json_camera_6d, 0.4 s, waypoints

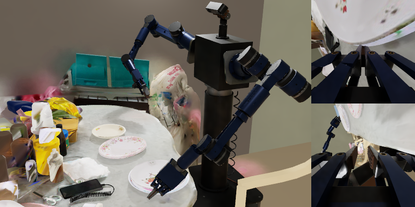R -48 -50 2102, 43 72 -55, 3 60 80, 23. L -18 358 1408, -57 68 46, 74 67 -6, 0. Camera 851, 0 -94 -34
{"right": {"position": [-0.048, -0.050, 2.102], "rotation": [-0.904, 0.355, -0.238, 0.026, 0.602, 0.798], "gripper": 0.023}, "left": {"position": [-0.018, 0.358, 1.408], "rotation": [0.347, -0.309, 0.885, 0.744, 0.666, -0.059], "gripper": 0.000}}

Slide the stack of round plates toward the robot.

{"right": {"position": [-0.056, -0.033, 2.084], "rotation": [-0.904, 0.354, -0.240, 0.025, 0.604, 0.797], "gripper": 0.022}, "left": {"position": [-0.016, 0.356, 1.413], "rotation": [0.357, -0.314, 0.880, 0.742, 0.668, -0.063], "gripper": 0.000}}
